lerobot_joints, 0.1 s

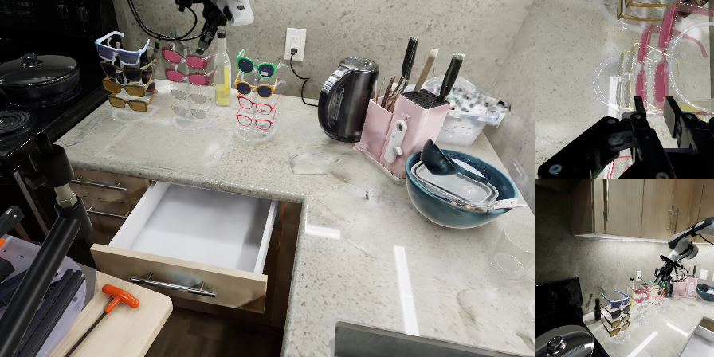R joints -27 38 10 -82 32 117 40, 724 -127 284, 21 52 -83, 92 18 34, 24. Camera -165 -603 613, 75 22 -63, 32 -95 5
{"j1.pos": -27.4, "j2.pos": 37.5, "j3.pos": 10.1, "j4.pos": -81.9, "j5.pos": 31.8, "j6.pos": 117.0, "j7.pos": 40.0, "grip.pos": 27}

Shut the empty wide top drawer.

{"j1.pos": -28.0, "j2.pos": 34.5, "j3.pos": 10.1, "j4.pos": -86.3, "j5.pos": 32.1, "j6.pos": 118.2, "j7.pos": 38.2, "grip.pos": 26}
